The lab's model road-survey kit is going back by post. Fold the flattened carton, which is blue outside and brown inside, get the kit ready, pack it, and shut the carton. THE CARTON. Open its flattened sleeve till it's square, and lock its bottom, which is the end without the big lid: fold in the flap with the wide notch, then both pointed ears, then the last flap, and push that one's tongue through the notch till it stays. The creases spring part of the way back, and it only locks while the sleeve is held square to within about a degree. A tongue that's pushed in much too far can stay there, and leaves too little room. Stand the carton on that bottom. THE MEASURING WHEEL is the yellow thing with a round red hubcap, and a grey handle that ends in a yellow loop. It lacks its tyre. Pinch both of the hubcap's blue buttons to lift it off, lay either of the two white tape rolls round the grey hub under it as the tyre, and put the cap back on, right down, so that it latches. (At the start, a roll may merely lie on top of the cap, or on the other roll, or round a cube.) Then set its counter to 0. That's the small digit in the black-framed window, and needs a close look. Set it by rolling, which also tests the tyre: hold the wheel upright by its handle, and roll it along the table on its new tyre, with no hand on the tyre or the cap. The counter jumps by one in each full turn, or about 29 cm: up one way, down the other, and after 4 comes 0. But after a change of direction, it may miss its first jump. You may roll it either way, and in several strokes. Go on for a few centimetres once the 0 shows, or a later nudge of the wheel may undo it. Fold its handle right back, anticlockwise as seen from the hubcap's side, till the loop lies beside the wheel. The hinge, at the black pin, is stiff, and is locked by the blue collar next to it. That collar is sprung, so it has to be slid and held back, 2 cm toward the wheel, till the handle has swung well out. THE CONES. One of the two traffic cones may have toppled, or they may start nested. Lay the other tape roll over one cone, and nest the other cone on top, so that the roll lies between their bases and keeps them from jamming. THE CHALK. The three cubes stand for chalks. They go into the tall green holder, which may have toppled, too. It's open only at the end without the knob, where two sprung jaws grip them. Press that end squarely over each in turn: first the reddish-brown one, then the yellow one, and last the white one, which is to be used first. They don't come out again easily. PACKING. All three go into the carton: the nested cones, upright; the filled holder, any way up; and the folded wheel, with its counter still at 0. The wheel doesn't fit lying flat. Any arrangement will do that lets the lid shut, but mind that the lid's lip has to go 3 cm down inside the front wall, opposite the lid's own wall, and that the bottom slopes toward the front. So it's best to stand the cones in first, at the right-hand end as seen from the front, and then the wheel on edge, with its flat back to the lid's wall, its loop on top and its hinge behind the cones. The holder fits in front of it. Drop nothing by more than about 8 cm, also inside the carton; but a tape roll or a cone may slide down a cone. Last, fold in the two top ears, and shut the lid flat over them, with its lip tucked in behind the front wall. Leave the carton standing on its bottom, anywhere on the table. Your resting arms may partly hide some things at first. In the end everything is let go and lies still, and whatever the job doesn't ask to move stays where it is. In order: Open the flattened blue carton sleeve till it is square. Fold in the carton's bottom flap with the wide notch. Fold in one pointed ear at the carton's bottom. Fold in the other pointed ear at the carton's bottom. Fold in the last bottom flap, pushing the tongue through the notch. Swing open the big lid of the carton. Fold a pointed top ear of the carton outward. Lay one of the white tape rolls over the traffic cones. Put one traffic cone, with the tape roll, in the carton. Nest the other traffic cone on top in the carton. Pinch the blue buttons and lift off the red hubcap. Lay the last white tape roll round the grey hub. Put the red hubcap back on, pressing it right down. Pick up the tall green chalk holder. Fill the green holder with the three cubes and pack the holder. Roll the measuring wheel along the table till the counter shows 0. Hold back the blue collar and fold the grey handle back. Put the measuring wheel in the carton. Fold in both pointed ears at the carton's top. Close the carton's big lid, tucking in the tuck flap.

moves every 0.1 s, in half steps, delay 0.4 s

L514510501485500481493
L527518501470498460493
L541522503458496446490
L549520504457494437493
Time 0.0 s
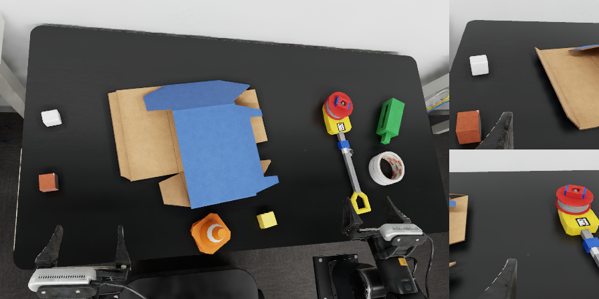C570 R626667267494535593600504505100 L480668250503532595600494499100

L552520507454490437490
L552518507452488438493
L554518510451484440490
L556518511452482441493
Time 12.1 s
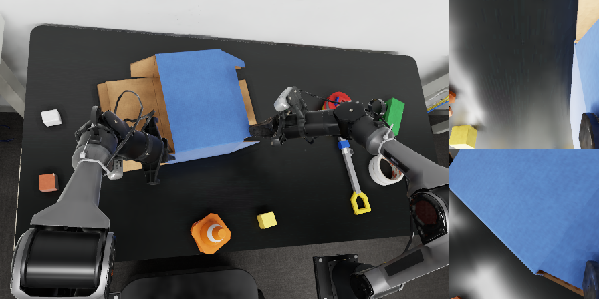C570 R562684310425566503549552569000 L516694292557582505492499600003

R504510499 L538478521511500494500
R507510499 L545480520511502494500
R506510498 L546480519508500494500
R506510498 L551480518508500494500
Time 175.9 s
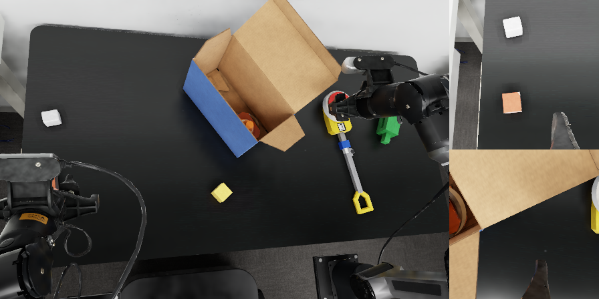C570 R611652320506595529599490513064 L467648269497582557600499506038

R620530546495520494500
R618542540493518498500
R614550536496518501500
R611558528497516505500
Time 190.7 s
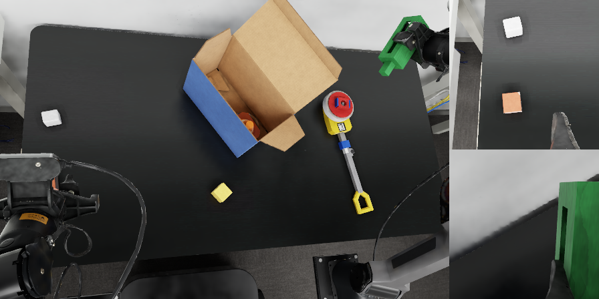C570 R641641357487578561585540466044 L467648269497582557600499506038

R371410484513494541490
R364420482509494542490
R361428479505494545490
R360442477500494547490
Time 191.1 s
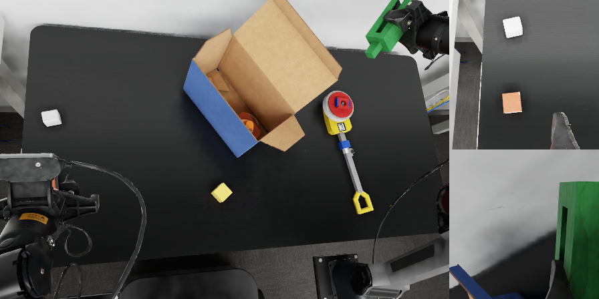C570 R622627357473569567576558472044 L467648269497582557600499506038

R360450475497492547490
R361462472491492546490
R362474471486492545490
R364492469479492543490
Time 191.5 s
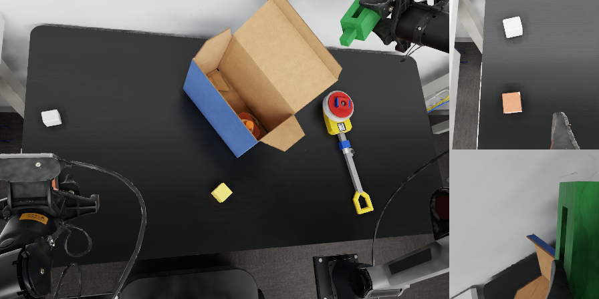C570 R599619355456561566563573475044 L467648269497582557600499506038

R365508468473492543490
R369520463469492538490
R371528459465494536490
R375538455461494532490
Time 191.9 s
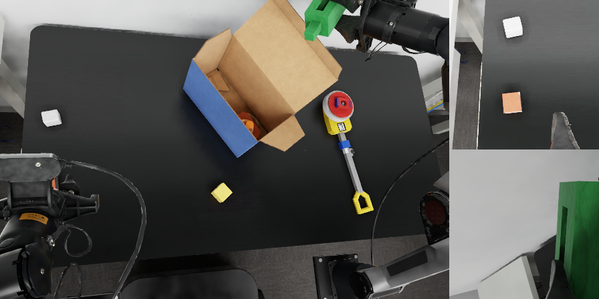C570 R576616350439553559546584472044 L467648269497582557600499506038

R380546451459494529490
R386552446456494525490
R389556443454496522490
R394560440454496520490
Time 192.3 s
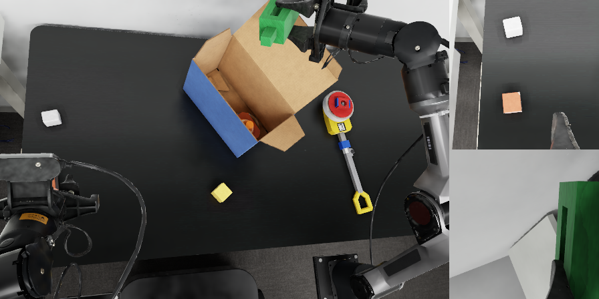C570 R553621343426549546531586459044 L467648269497582557600499506038

R397564434451498516490
R405570431452498514490
R409572427449500511490
R417576423449500508490
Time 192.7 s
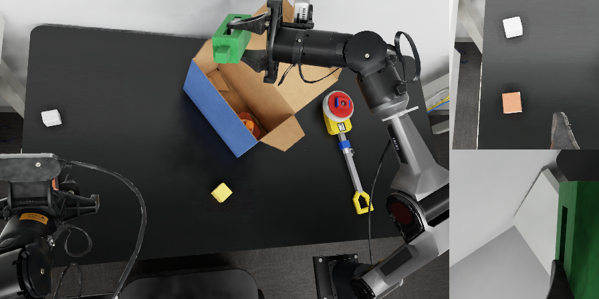C570 R532632332417549528523575438044 L467648269497582557600499506038

R421578422450500505490
R426580419450502502490
R432582416449502501490
R438584411448504496490
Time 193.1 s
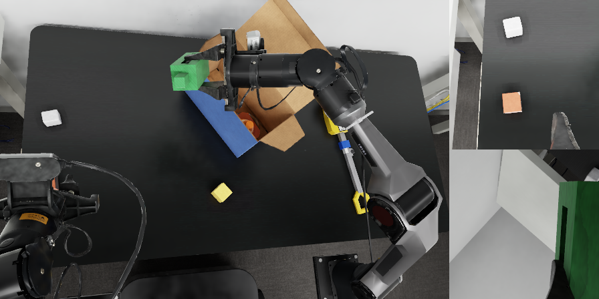C570 R518644320415550514521559422044 L467648269497582557600499506038

R442586410448504493490
R448588405448504491490 L539502522502494477500
R453588404450506489490 L580504543503488453500
R471558436465506492490 L611502557502482433500
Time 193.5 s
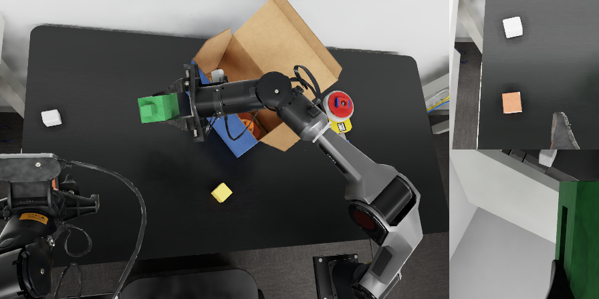C570 R506658306415552500522536409044 L467648269497582557600499506038

R486526470482506497490 L625498561500480425500
R496502495493504501490 L587498543498484447500
R500492510497504503490 L546496524500490472500
R502492509 L516496513501496489500
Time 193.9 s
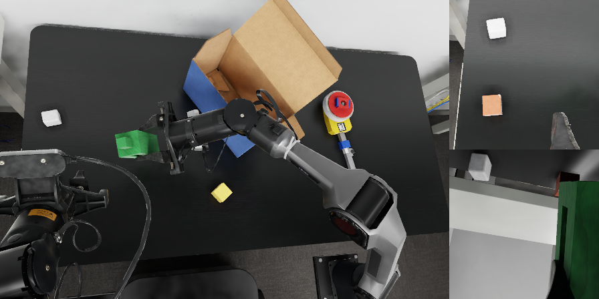C570 R497673290418555486523509403044 L474648272506581558599487510038

R502492509 L506496508
R502494509 L505498506
R500494510 L504498505
R502494509 L502500506
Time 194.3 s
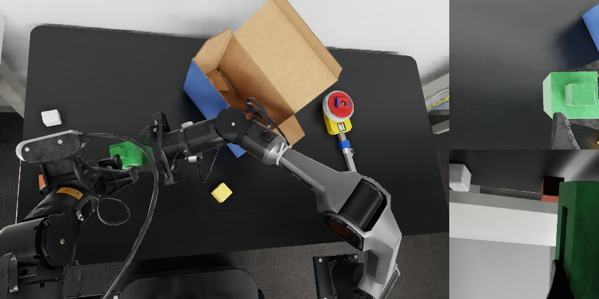C570 R496676286419556484523504403044 L486649278522579558591462518038

R502494509 L502500506
R502492509 L502500506
R502494509 L502500506
R502494509 L502500506
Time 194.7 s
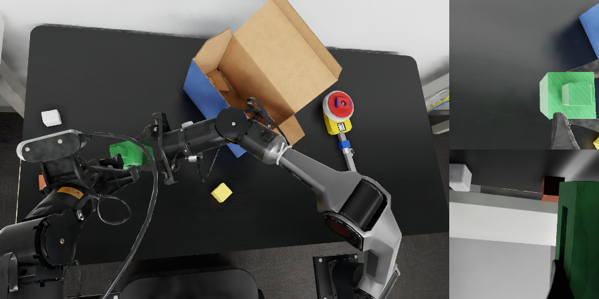C570 R496676287418556484522504403043 L486648278523578558590460518038

R502494509 L502500506
R502494509 L501498504
R502494509 L503498503
R501494507
R501494504
R500494503
R498496501
R498496501
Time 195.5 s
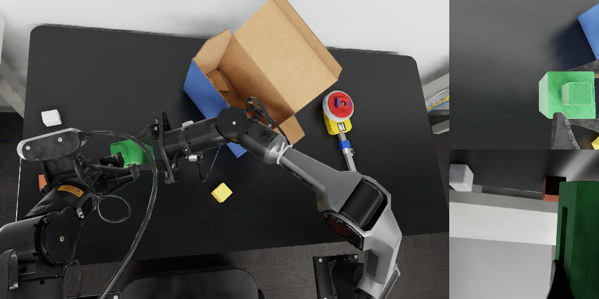C570 R496676287418555484522504402043 L487648278523578558590460518038

R498496501
R498496501
R498496501
R498496501
R498496501
R498496501
R498496501 L505516512
R498496501 L509526524503498500500
R498496501 L510534528
R498496501 L509532521
L507528515
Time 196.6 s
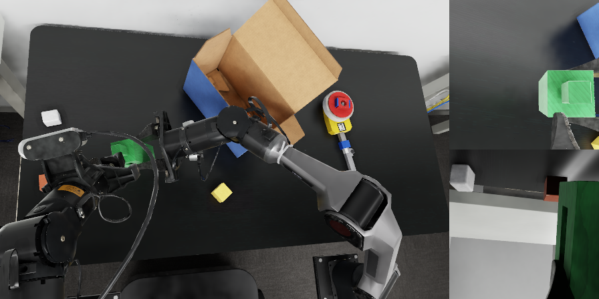C570 R496675287418555484521504402043 L487648279523578558590460517038

L505526512
L503524510
L504522507
L505522506
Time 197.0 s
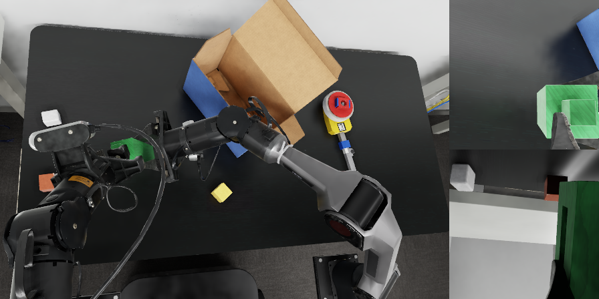C570 R496675288418555484521504402043 L489652283523577560590460517038

L505522506
L505522506
L504516502
L503510497
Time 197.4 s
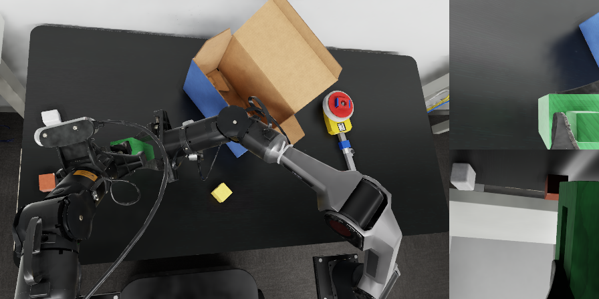C570 R496675288418555484521504402043 L489655286522577560590460517038

L502508496
L502508496
L502508496
L501508494
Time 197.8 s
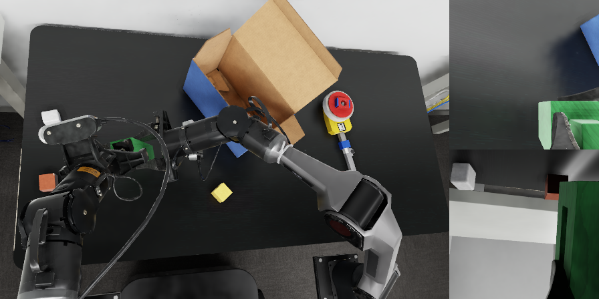C570 R496675288418555484521504402043 L490657287522577560590460518038

L501508494
L501508494
L501506494
L501506494
L501508494
L501508494
L501506494
L501506494
L501508494
L501508494
L501508494
L501506494
L501506494
L501506494
L499506496
L500504497
L500504497
L500504497
L500504497
L500504497
L500504497
L500504497
L500504497
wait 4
L500500500502500499462
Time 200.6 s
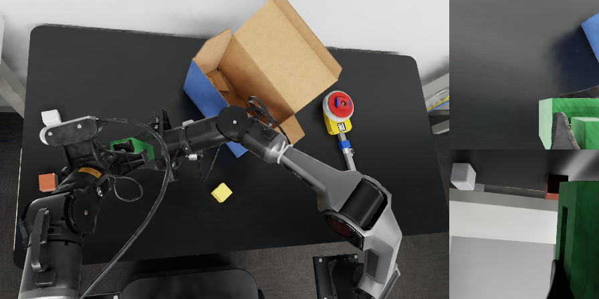C570 R496675288418555484521504402044 L490658287523577559590460518038

L500500500502500499462
L499498498500500500477
L502498499500502500483
L502498499500502500483
L500498500500502500483
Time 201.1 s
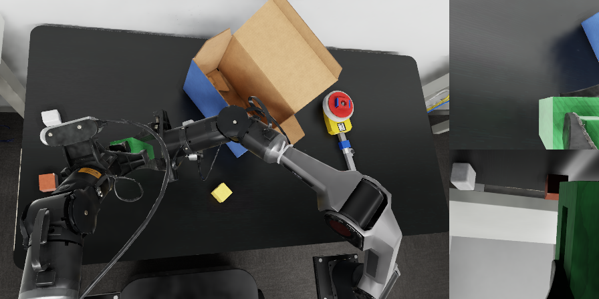C570 R496675288418555484521504402044 L490658287523577560590459518021

R499500498500500500525
R500500497500500500525
R500500497500500500516
hold
hold
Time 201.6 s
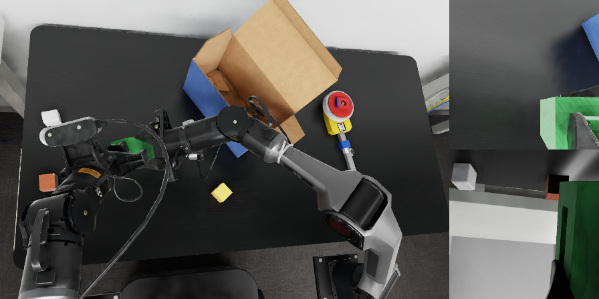C570 R496675288418555485521504402047 L490658287523577560590460518018

hold
hold
hold
hold
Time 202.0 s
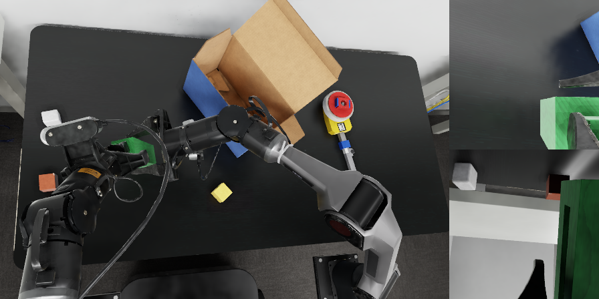C570 R496675288418555485521504402067 L490658287523577560590459517018

hold
hold
hold
hold
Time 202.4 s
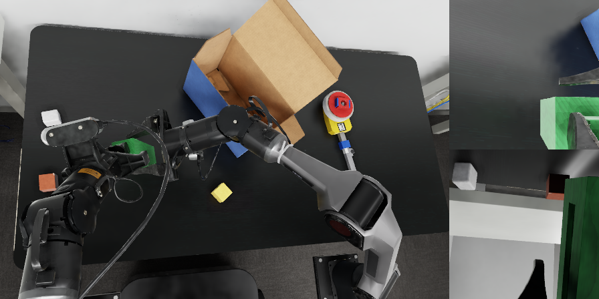C570 R496675288418555485521504402067 L490658286524577559590459517018

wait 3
R522486505
R546472509
R566458518506500498500
R580454525512496498500
R596452538530490496495
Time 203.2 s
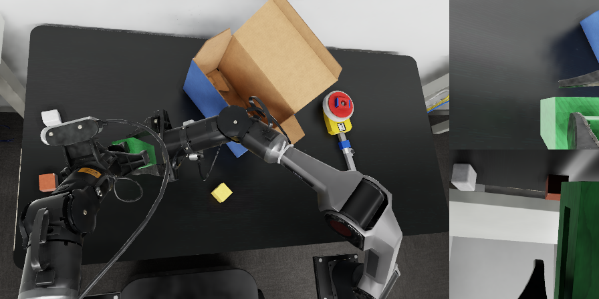C570 R497675288418555485521504402067 L490658287524577559590459517018

R608458546549484494495
R619460550561482489492
R623462549567480487495
R628466543567478481492 L465510485497500515490
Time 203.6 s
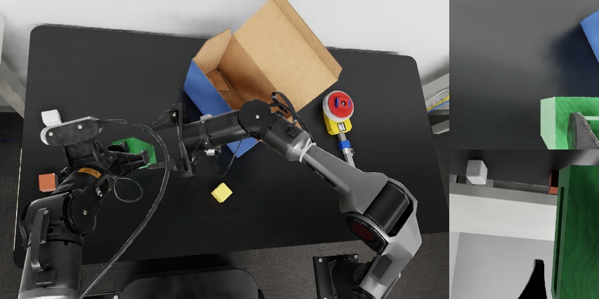C570 R506667291418555488519507402066 L490658287524577559590459517018

R630470539566478480495 L429522470491500530490
R633474533565478475492 L402532456489500543490
R635476526564476471495 L390534445485502548490
R637478519561476468492 L391530439484502550490
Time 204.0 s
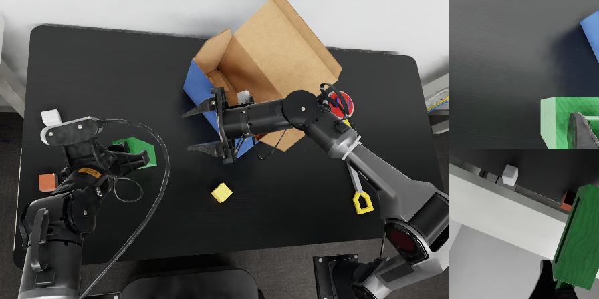C570 R524659299420561500527536411057 L490658287523577559590460517018

R638480514562476465494 L393526435482502548490
R640484507558476460492 L429516455488502533490
R641486501558476457495 L462510472492502519490
R641490496554474453492 L487502487498502510490
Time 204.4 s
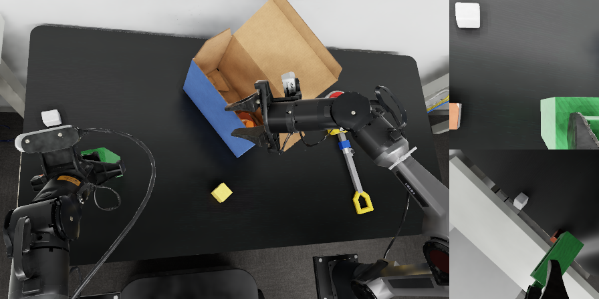C570 R548651305428567517544563435046 L473663280504584553596483520018

R643492492552474450494 L495500491
R642496484549474447494 L496500493
R643498476547476444500 L499502493
R641500467543476439500 L499502493
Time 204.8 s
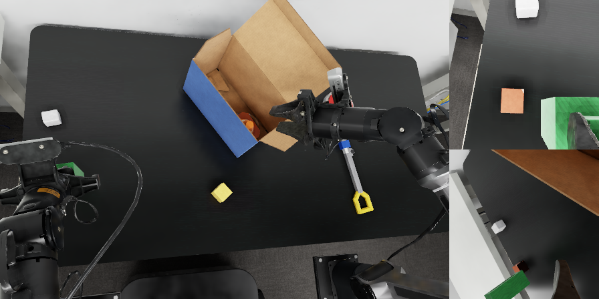C570 R567647305438572529560568459037 L464665275493587549598496521018

R639502464539476437500 L499502493
R636504458535476432500 L499500493
R634506452531476431500 L501500494
R631508445527478429500 L501500494
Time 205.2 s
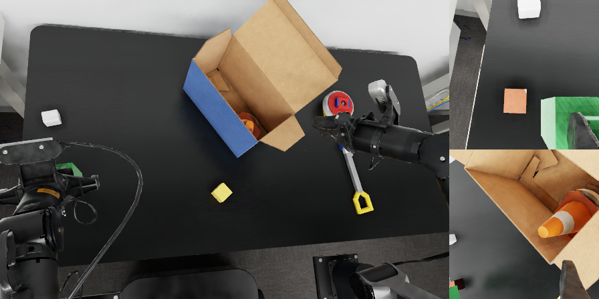C570 R589644302453577544581557486030 L464665275492587549598497520018

R628512442523478427500 L501500494
R586510460512486449500 L501500494
R547506482503492469500 L501500494
R520504496500496487500 L501500494
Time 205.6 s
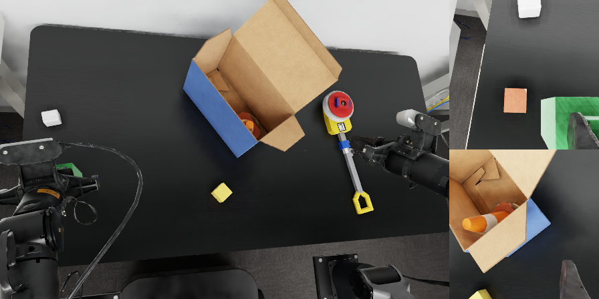C570 R610643294473579556596528506030 L464665275492587549598497520018

R513504500499498493500 L501500494
R510504500498500494500 L501500494
R508502501 L501500494
R506502501
